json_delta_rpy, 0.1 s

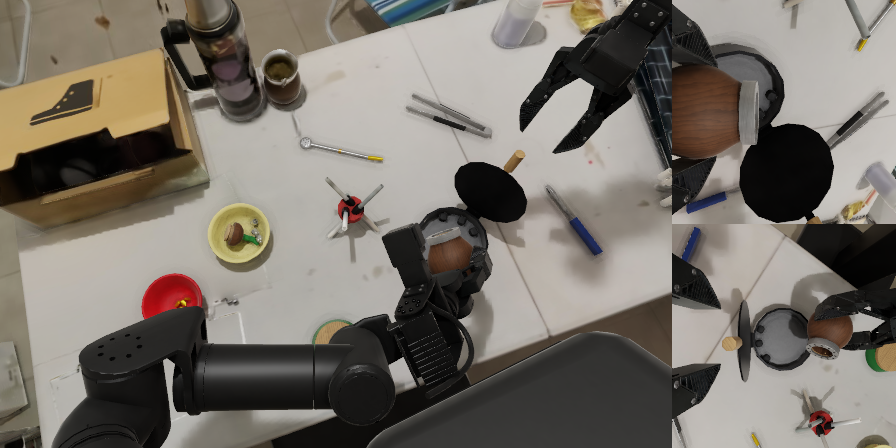R 387 -325 274, -18 29 -94, 86 51 -1, 51. L 274 -179 128, 44 -54 -72, -13 -83 54, 80. Camera 166 63 862, 30 -10 -95, -32 -95 0

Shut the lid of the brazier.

{"right": {"grip": 0.46}, "left": {"position": {"x": -1.4, "y": -5.3, "z": -3.0}, "rotation": {"roll": 0.4, "pitch": 1.7, "yaw": 0.9}, "grip": 0.36}}
